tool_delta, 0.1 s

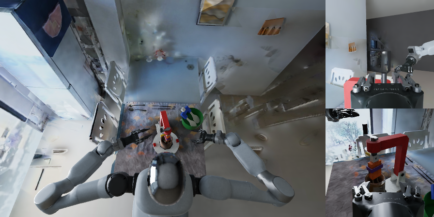R 230 1163 447, -84 46 29, 34 1 94, 73. L -62 1038 418, 92 0 40, 40 0 -92, 41. Camera 1425, 2 87 50, 100 -2 0

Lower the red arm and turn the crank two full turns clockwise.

done
